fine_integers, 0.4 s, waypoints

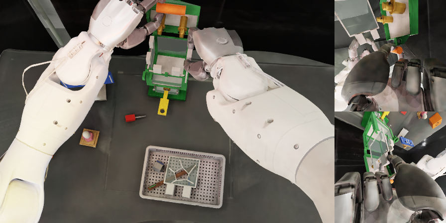R 575 -34 320, 29 28 -91, -94 23 -23, 22, tips -47 -78 197, -44 -108 197, -25 -77 96, -5 -80 91, 13 -87 82. L 659 31 378, 60 -70 -39, 49 -6 87, 17, tips -42 82 193, -43 109 194, -25 77 98, -4 79 93, 14 85 83. Camera 237 13 950, 30 0 -95, 1 -100 0
57475,-3441,31973,-17256,21109,432,2173,-4652,-7798,19723,-4411,-10794,19671,-2546,-7741,9638,-524,-8039,9075,1281,-8659,8152,65865,3073,37764,17155,9925,2411,1746,-4247,8173,19333,-4266,10904,19404,-2529,7706,9791,-401,7896,9316,1434,8477,8250

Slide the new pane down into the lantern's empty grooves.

59457,-3604,31034,-17268,21018,557,0,-4652,-7798,19723,-4407,-10784,19667,-2546,-7741,9637,-521,-8034,9081,1280,-8659,8151,65867,3084,37791,17158,9932,2409,0,-4263,8131,19359,-4254,10874,19392,-2526,7702,9797,-405,7903,9308,1434,8477,8250
